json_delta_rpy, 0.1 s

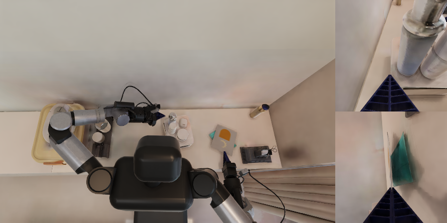R 160 -412 49, 96 -4 -27, -26 1 -96, 3. L 360 -38 144, 18 -83 -53, -98 -21 0, 0. Camera 3 -49 1171, 35 -1 -94, 1 -100 1

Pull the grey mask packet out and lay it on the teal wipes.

{"right": {"position": {"x": 0.1, "y": 0.1, "z": -1.4}, "rotation": {"roll": 0.0, "pitch": 0.2, "yaw": 0.0}, "grip": 0.00}}
